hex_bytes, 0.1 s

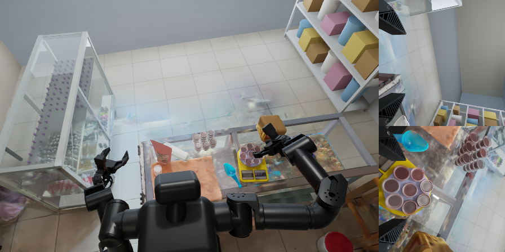R 373 1172 612, -31 87 38, 78 0 63, 103. L -423 1190 631, 20 27 94, 98 0 -21, 103. Camera 1328, -1 84 55, 100 1 0

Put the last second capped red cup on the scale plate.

7FE7FE809800800800001800800800800800800000
